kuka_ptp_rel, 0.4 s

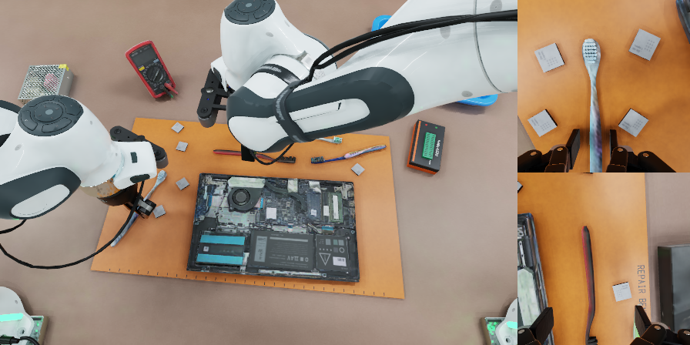R joints 58 37 -4 -98 3 136 -29, 384 25 55, 1 0 -100, 99 -13 1, 88. L joints -56 5 8 -165 5 169 -24, 233 278 16, 0 2 -100, -46 -89 -1, 36. Camera -8 8 709, 43 1 -90, 2 -100 0

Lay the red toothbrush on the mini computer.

R: PTP_REL {A1 0.03, A2 0.09, A3 -0.04, A4 0.09, A5 0.02, A6 -0.05, A7 0.00}
L: GRIP(36.2)
